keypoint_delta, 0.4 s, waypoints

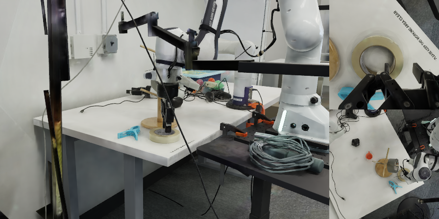R 12 333 1049, 0 100 0, 15 1 -99, 50. Camera 391, 0 25 97, 100 -1 0

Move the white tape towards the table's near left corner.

R497534500500500503501499494
